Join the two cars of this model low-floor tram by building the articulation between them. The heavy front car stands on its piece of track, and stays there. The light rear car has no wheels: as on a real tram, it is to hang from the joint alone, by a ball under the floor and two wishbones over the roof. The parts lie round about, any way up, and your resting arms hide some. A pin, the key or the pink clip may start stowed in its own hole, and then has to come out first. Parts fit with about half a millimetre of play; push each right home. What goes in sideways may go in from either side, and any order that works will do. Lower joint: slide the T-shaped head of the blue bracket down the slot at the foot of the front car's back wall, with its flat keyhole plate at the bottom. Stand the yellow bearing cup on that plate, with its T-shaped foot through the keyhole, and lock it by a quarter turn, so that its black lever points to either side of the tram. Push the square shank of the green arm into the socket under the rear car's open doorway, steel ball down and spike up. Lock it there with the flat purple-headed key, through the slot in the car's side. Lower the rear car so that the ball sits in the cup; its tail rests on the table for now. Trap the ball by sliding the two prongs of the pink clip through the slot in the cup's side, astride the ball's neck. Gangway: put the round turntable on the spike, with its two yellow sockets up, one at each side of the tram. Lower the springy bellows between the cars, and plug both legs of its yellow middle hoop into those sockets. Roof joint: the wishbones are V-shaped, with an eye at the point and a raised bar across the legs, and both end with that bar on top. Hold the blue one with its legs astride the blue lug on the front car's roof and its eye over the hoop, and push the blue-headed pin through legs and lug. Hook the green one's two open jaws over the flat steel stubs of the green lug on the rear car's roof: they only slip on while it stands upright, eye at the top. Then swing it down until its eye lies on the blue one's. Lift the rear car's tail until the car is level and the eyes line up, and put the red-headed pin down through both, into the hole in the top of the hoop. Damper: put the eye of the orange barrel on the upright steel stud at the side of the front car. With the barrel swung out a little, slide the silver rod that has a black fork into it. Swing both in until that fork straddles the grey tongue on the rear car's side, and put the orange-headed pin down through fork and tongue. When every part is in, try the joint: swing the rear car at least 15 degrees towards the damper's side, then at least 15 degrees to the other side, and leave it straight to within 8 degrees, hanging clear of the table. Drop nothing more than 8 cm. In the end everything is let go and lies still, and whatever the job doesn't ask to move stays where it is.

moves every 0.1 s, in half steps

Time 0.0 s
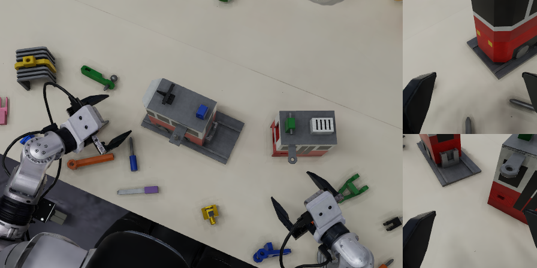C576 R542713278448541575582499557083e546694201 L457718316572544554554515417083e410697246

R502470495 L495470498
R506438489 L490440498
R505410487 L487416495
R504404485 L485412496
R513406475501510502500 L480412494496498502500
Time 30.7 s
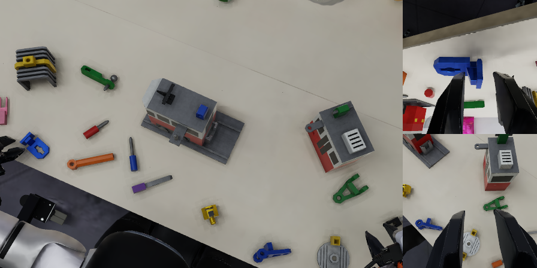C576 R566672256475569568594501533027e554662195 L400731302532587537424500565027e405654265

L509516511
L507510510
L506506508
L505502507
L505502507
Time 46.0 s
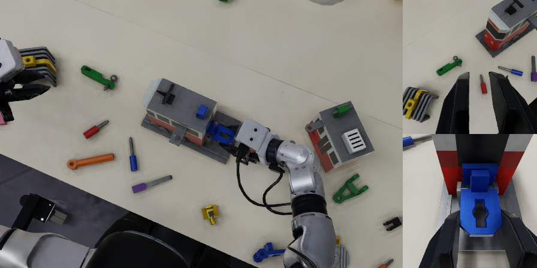C576 R510726306421550536541500591034e543685246 L434674316565568534547499412018e401658259

R501516497
R501516497
R500514496
R500514496
R501514497
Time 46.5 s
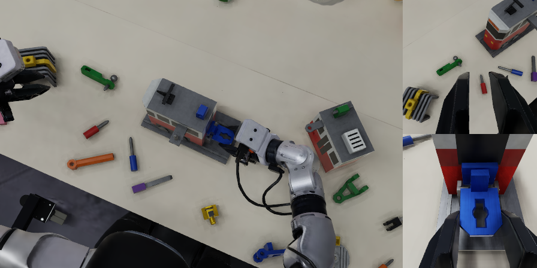C576 R510727306422551536542501591034e543685246 L434674316565568534547499412018e401658259

R501512497
hold
hold
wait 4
R502504499
R502510499
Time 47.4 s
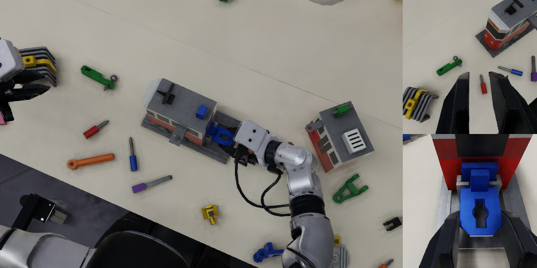C576 R510729306422551536543501590034e542686246 L434674316565568534547499412018e401658259

R502516499499500498490
R500520500
R502522499498500496490
R502522499498500496490
R501518497
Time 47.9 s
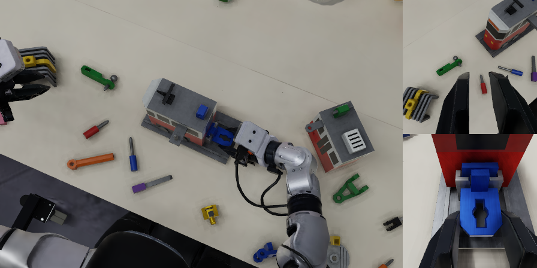C576 R510730306422551536542500591034e540687247 L434674316565568534547499412018e401658259

R498518496496500495490
R500518496496502495490
R498518496496502495490
R501518497496502495490
R501518497494502496490
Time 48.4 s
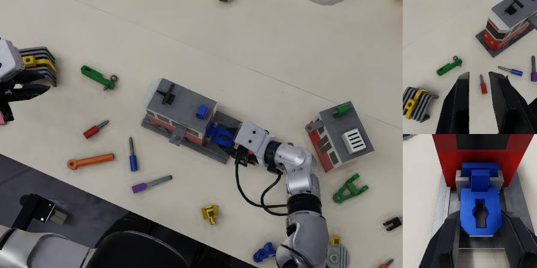C576 R510730306421550536541500591034e540687247 L434674316565568534547499412018e401658259

R501518497494502496490
R498518496494502496490
R498516496496502495490
R498516496496502495490
R499516498496502495490
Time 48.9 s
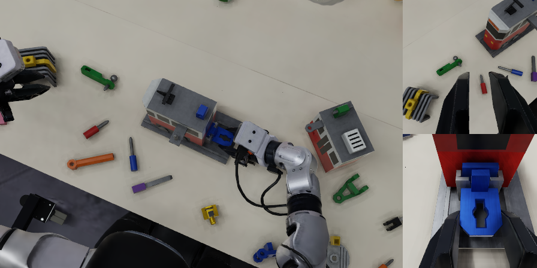C576 R510730306422551536541500591034e540687247 L434674316565568534547499412018e401658259

R501518497494502496490
R501518497494502496490
R498518496494502496490
R499518498496502495490
R499516498496502495490
R501512497496504495490
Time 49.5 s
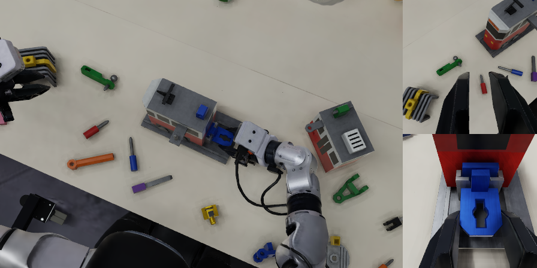C576 R510730306422551535541500591034e540687247 L434674316565568534547499412018e401658259

R500508496494504496490
R505502496496504495490
R505496496497504497490
R505498496
R504502498
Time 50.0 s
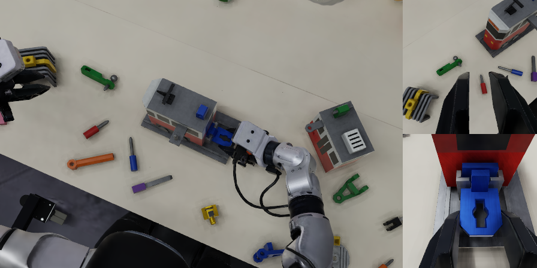C576 R510730306424553536543500590034e542686246 L434674316565568534547499412018e401658259

R505510498
R506516499
R504522498
R504524498
R504518498
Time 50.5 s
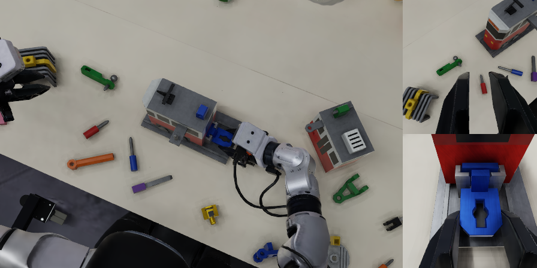C576 R510732306423553536543500590034e541687246 L434674316565568534547499412018e401658259

R503514497
R503510497
R503508497
R503508497
R504510498
R504508498
R503508497
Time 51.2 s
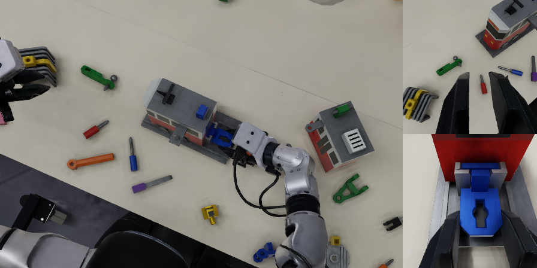C576 R510732306423553536543500590034e540688247 L434674316565568534547499412018e401658259

R503506497
R503506497
R501506497
R504506498
R504504498
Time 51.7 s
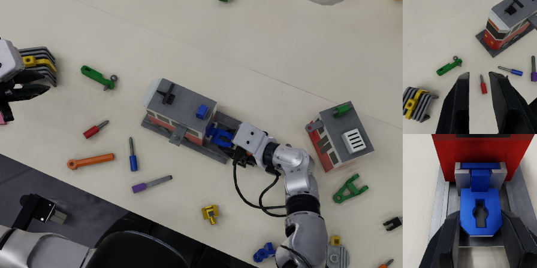C576 R510732306423553536543500590034e540688247 L434674316565568534547499412018e401658259

R501504497
R501504497
R501504497
R501504497
R501504497
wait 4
R500502500500500500514 L512498488493494490510
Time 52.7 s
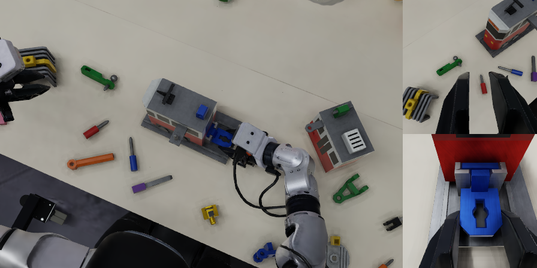C576 R510733306423553537543500590034e540688247 L434674316565568534548498412020e401659259

R500500500500500500512 L524498474489490479510
R500498500500500500510 L558500448482494464505
R494498496 L584504432478500455500
R508490492 L611516420481522458500
R518480486 L627532416486540463500
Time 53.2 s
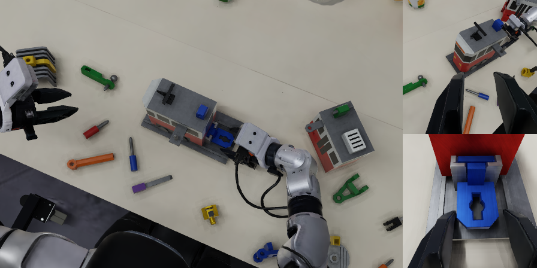C576 R512733306425554538544499590045e541687246 L446673307580552530546479414028e400666257

R523472483 L635544419498558475500
R521466484502496505500 L636548421506568480500
R515450485506496508500 L623546431516572491500
R509432485510496513500 L610546438517570495500e520488546
R520406476506500515500 L591548449519562503500
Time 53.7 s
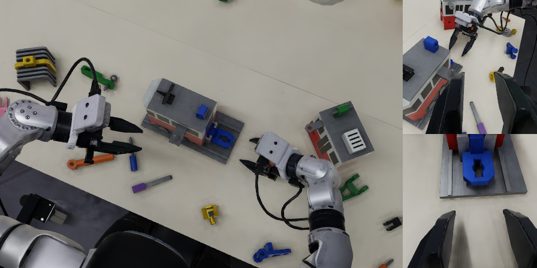C576 R522730299427558537547503588045e548684240 L474680292591540491498483402028e403672264

R527388466502502514500 L579548452518558505500
R544370457492510508500 L574550454522558510500
R548360455486516504500 L571558453524562516500
R557356455480524494500 L568570451528564523500
R557362455473530488500 L564574452532564528500
